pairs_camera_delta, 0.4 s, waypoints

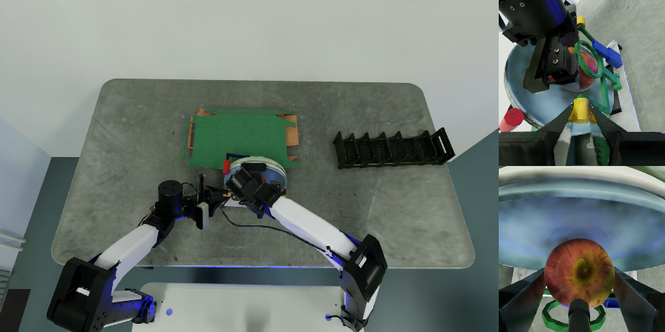R 21 67 906, 2 -12 99, 100 2 -2, 67. L -72 86 882, 83 -21 51, -6 89 46, 16. Camera 959, 2 -44 -90

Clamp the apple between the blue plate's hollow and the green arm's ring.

R: position x=+0 y=-11 z=-7 rotation rx=+0.7 ry=-0.2 rz=+0.9 grip=-15 | L: position x=+0 y=+1 z=+1 rotation rx=-0.3 ry=-0.1 rz=-0.1 grip=-16
